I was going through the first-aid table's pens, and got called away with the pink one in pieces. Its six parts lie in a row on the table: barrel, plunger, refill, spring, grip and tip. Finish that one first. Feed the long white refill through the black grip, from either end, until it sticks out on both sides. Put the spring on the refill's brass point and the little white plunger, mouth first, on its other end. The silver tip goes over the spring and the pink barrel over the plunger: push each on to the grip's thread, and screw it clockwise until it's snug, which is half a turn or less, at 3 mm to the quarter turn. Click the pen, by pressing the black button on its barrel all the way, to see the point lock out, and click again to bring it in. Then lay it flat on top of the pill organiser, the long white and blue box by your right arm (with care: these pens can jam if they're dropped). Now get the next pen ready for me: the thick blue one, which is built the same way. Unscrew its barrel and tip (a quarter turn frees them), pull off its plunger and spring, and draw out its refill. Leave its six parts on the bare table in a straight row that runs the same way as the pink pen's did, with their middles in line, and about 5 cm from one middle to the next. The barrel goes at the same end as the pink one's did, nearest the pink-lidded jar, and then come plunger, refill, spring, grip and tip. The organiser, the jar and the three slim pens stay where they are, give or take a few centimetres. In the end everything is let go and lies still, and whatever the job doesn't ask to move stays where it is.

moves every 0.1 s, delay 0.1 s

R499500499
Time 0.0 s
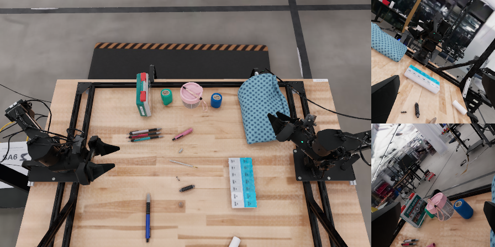C565 R571710356437506578559568543080 L444705317600496508504445417080

R496499498501498498500
R491497495502495495500
R486496492504492493500
R481494488505490491500
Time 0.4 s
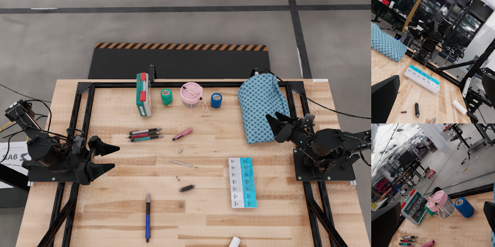C565 R568709354433507574560564548080 L444705317600496508504445417080

R477494486505488490500
R473494483506486488500
R469496480507484487500
R465497477508483486500
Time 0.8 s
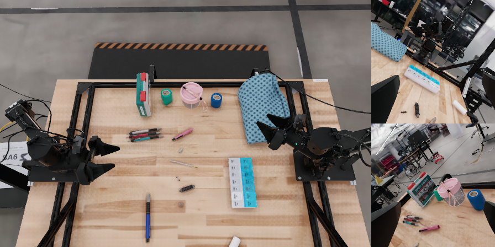C565 R558707348422514562559549564080 L444705317600496508504445417080

R462500475508482486500
R460502473509480486500
R458507470509479486500
R456511469509478486500
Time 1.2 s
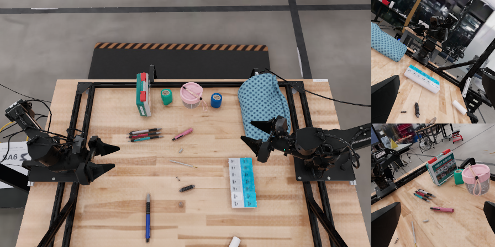C565 R542710337413526541548527584080 L444705317600496508504445417080

R456514468509477487500
R457518468508477488500
R460523468508477489500
R462525470507478491500
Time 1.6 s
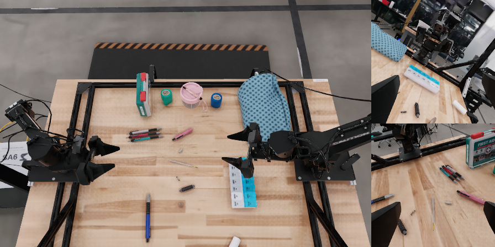C565 R525717324409539516523512597080 L444705317600496508504445417080

R465528470506478492500
R468530472506478493500
R472531475505479494500
R477531478505481495500
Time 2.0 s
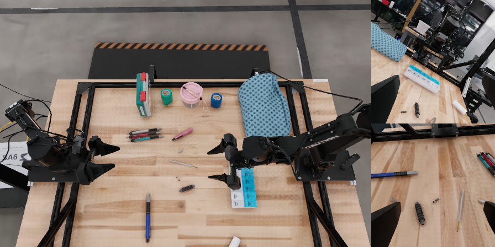C565 R513730313413548492493504600080 L444705317600496508504445417080

R481530479503482496500
R485528482502485497500
R488524485502487498500
R491520488502489499500
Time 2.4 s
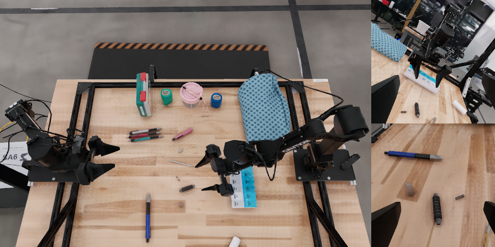C565 R507741306418553476473502596080 L444705317600496508504445417080

R494514492501492499500
R498509495500496499500
R499503498
hold
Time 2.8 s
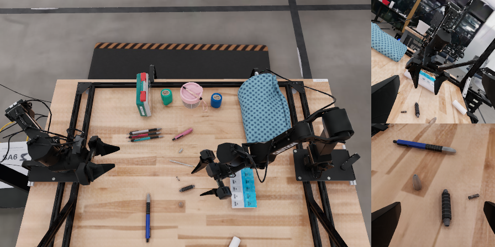C565 R505745304421554470466502594080 L444705317600496508504445417080

hold
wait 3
L502500499503500501500
L505500497507501502500
L508500496510502503500
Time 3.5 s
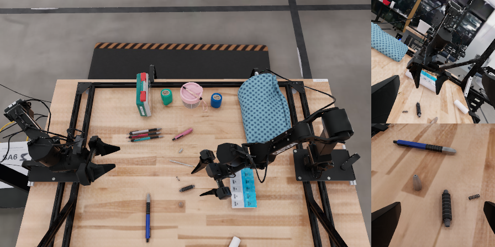C565 R505745304421554470466502594080 L444705316600497508505449414080

L511500495511503505500
L514502495513503506500
L517503494515504507500
L520507495517504508500
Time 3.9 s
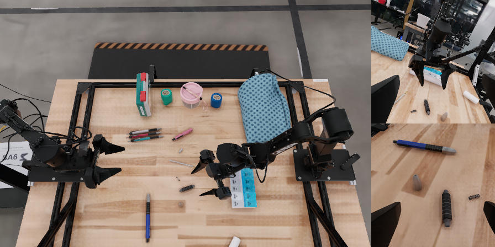C565 R505745304421554470466502594080 L450706315600505504505465406080

L523510496516505510500
L525514497515506511500
L526518499515507511500
L527521503514507512500
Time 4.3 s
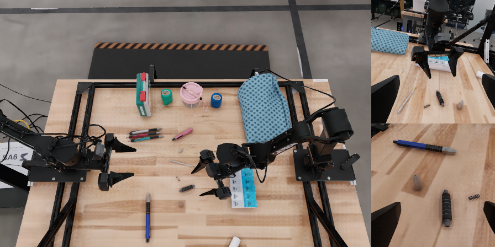C565 R505745304421554470466502594080 L459713314598520498501487401080

L528524507512507512500
L527528509510508512500
L525528512508509511500
L523530516506508510500
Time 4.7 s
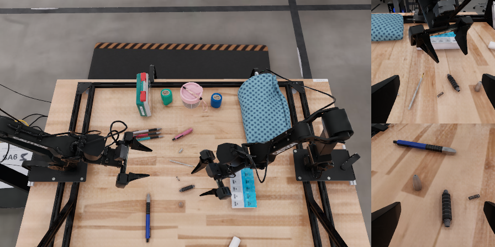C565 R505745304421554470466502594080 L470724318592538492491501400080

L520530517504508509500
L516529517502507508500
L513527518501507507500
L510525517500506505500
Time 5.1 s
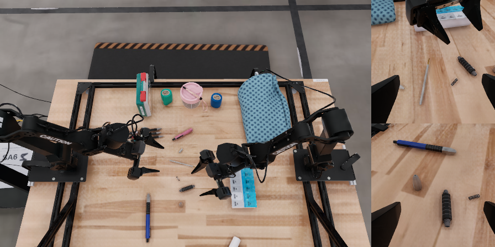C565 R505745304421554470466502594080 L476737325586549485482502402080

L507521515499505504500
L504517512499504503500
L503513509499503502500
L502507505
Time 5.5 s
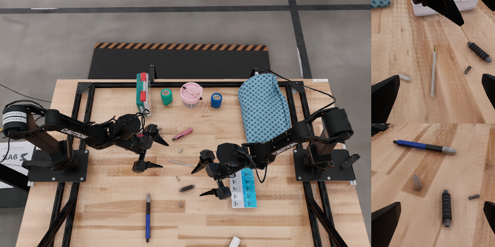C565 R505745304421554470466502594080 L478744330582553479476499403080

L501502502
hold
hold
hold
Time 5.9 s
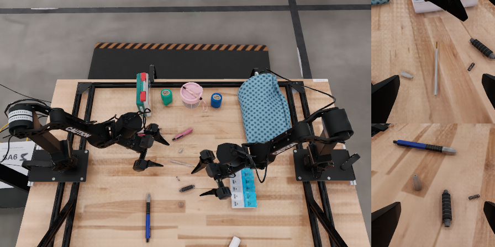C565 R505745304421554470466502594080 L478745331582553479476499403080

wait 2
R499501500500500501460 L501500499500501500460
R499502500500499500460 L501502500500500500460
R499503500500500500460 L501502500500500500460
R498503500500500500478 L501504500500500500469
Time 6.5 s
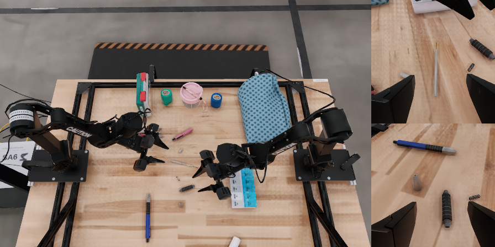C565 R505746304421553470465502594037 L478745331582553479475499403037

R499503499500500500490 L501504500500500500481
R499503500 L501503500500500500492
R495506499 L503508499
R492511500501501500500 L505512499500501500500
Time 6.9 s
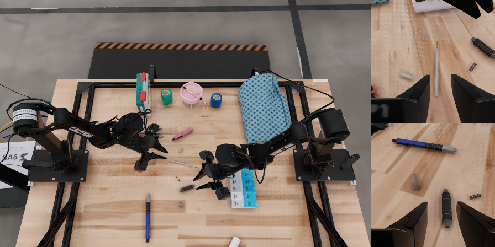C565 R504748304421553470465502594027 L479747330582553478475499403018

R491511498501501501500 L507512500
R492510498 L507511500499501500500
R495506500 L504506500
R495506500500501501500 L503507500
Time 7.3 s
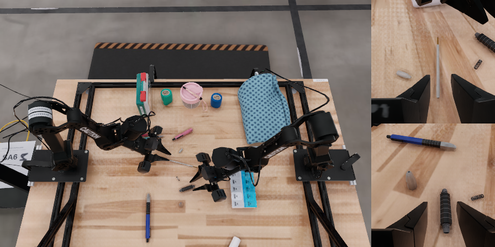C565 R501751303420553471466500594027 L481751330582553477474499403018

R495508499 L504508499
R494508499500502500500 L505508500500501499500
R494506499 L504508500
R495506499 L504507501
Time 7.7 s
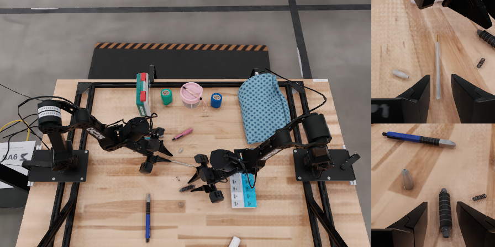C565 R499754303419553473468500595027 L483754330582552477474498404018

R495505499501500501500 L504506499
R496505499 L503506500
R497502500 L502503500
R499504500 L502503500
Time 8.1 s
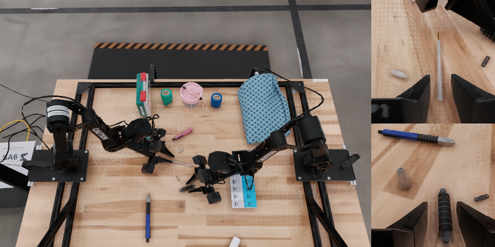C565 R498756303419552474468499595027 L484757330582552476473499404018

R498503499 L501504500
R498504500 L501505500
R498504499 L501505500
R499504500 L501504500
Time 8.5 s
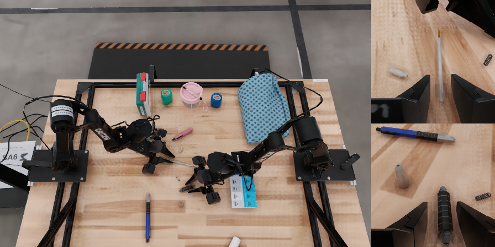C565 R497758303419552474468499595027 L484758330582552476473499404018

R499503500500501500500 L500504501500501500500
R499502500 L500504500
R499503499 L501503500
R499502499 L501502500
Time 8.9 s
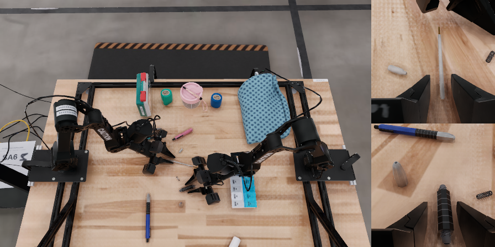C565 R497759303419552474469498595027 L485760330582552475472498404018

R499502499 L501502501
R499503500 L501502500
R499502500 L500502501
R500502500 L500502500
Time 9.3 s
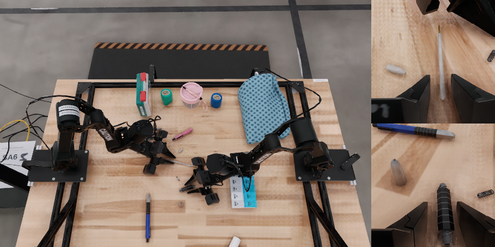C565 R497760303419552474469499595027 L485760330582552475472498404018

R500502500 L500502500
R500503500 L500502500
R500503500 L500503501
R500502500 L500503500
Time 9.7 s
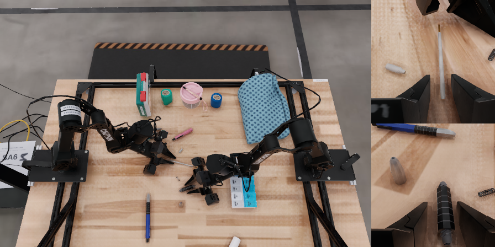C565 R496760303418552474469498595027 L485761330582551476472499404018

R500502499 L500503500
L500502500
R501503500 L499503500
R501502500 L498503500
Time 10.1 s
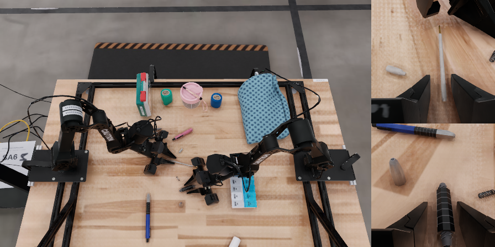C565 R496760303418551474469498595027 L485761330583551475472499404018

R501502500 L498502501
R501502500 L498502500
L499502499
hold
R500501500500500500473 L499501500499500501482
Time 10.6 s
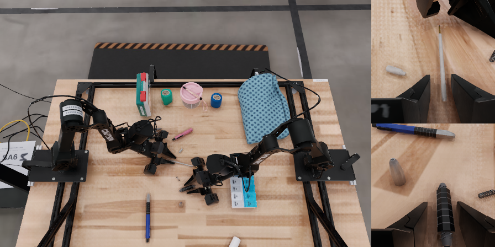C565 R496760303418551474469498595027 L485761330583551475472499404018

R501500500500500500473 L500501500499500501482
R501501500501500500485 L500500500500500500492
R500500501501500500488
R500500500500500500488
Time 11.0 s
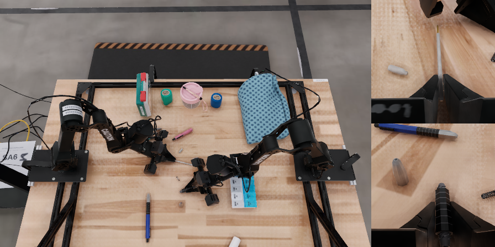C565 R496760302418551474468499595013 L485761331583551476472499404003

R500501501500501500488
R500494501 L499495499
R500488501 L499489499
R500485499 L501484499
R499482498 L502482500
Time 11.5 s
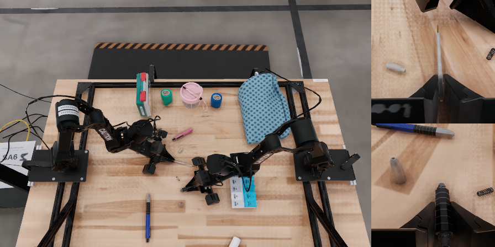C565 R497758303419553475470498595013 L484759330581553475472498404003

R498481499 L503481501
R498488499 L502488501
R498493499 L503494501
R499497499 L502496501
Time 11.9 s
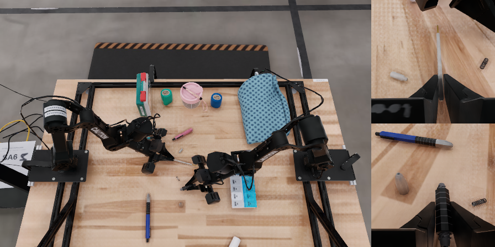C565 R497755303419553475470498595013 L484756330581553475472498404003

R499497499 L503495500
R499497499 L503496500
R499497499 L503496500
R499497499 L502497500
L501498501
hold
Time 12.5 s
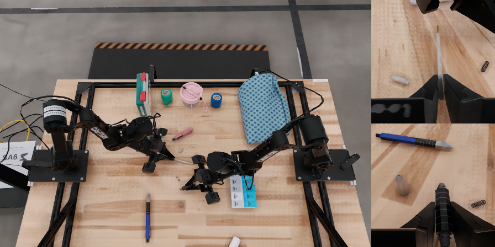C565 R497754303419552475470498595013 L485755330582552475472498404003

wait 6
R501499499503501501490
R502499499508504501490
R504498500512506501490
R506495501515508502490
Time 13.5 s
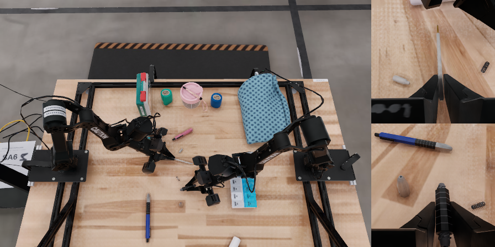C565 R497753302417553483473489596013 L485755330582552475472498404003

R508493500517508502490
R511491501518509502490
R514488502519510503490
R516486503520510503490
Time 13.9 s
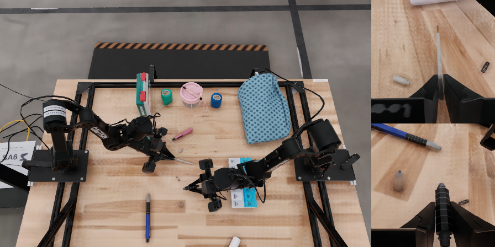C565 R501749302414551506484464592013 L485754330582552475472498404003

R518485503520510503490
R518485503518509503490
R517485503516508503490
R515487503513507502490
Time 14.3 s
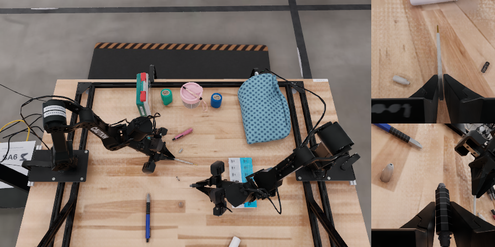C565 R507743303414542527497441580013 L485754330582552475472498404003

R513490502510506501490
R508494502506504501490
R504498501
hold
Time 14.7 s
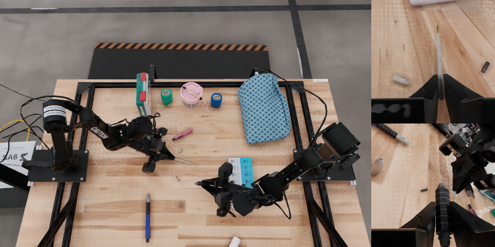C565 R511740304415537536502433574013 L485754330582552475472498404003

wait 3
L500499498499499500498
L500497495496498500498
L498494489493497501498
L497491484489495502498
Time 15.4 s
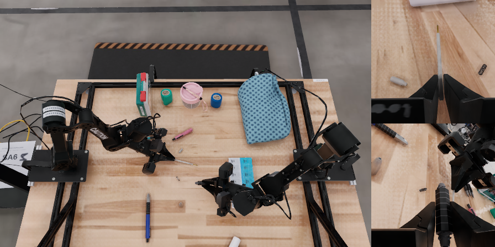C565 R511740304415537536502433574013 L485753328582551475474494404003

L496489480486494502498
L495488477484493502498
L494485475482493502498
L492485474481493502498
